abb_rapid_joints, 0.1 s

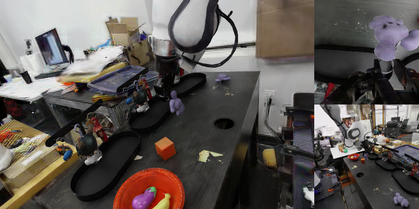R joints 21 15 -16 -135 -1 167 1, 583 39 157, 29 -4 -96, -6 100 -6, 29. Camera 243 539 449, 54 -70 -46, -84 -50 -22
MoveAbsJ [20.6,15.4,-15.9,-135.2,-0.7,167.4,1.4], vmax, fine, tool0;
g_MoveTo 28.6;

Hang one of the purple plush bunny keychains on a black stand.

MoveAbsJ [17.9,11.3,-17.8,-141.8,-0.7,178.8,0.7], vmax, fine, tool0;
g_MoveTo 0.3;
